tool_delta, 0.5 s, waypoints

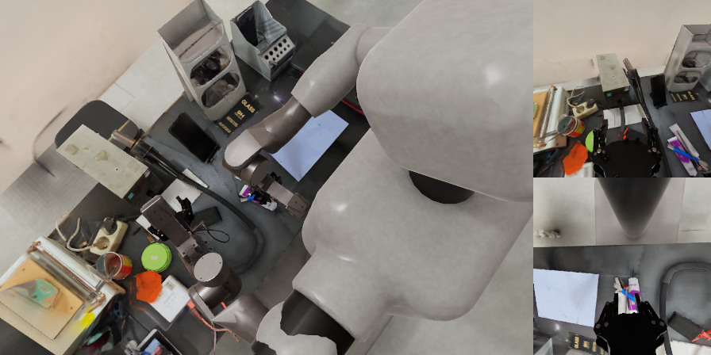R 11 1018 281, 23 97 3, -61 17 -77, 32. L -238 881 200, -53 56 64, 76 -2 65, 70. Camera 1112, 0 95 31, 100 0 0

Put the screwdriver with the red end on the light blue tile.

R490505542500500501499
